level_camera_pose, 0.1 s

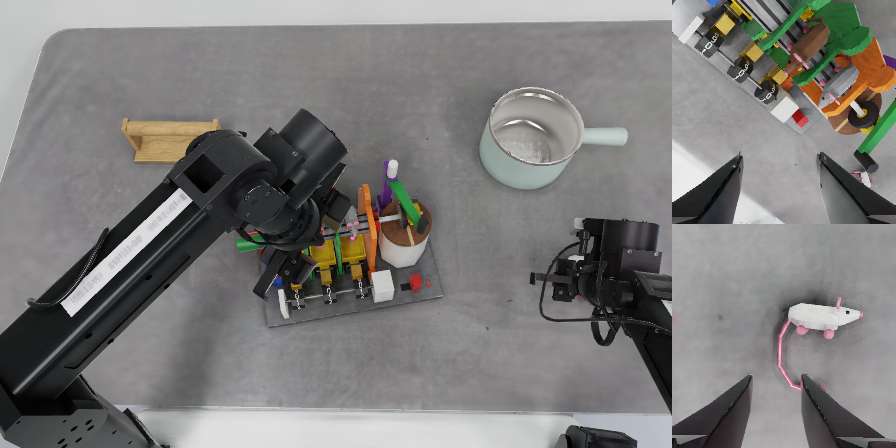R 348 815 269, 6 91 40, 99 -1 -13, 27. L -35 617 253, 25 96 14, 53 -26 81, 41. Camera 866, -3 91 41, 100 3 0
R587704317506591540599499487027 L491654313525596514553474581041

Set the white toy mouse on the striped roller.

L491652312535594503543481588041
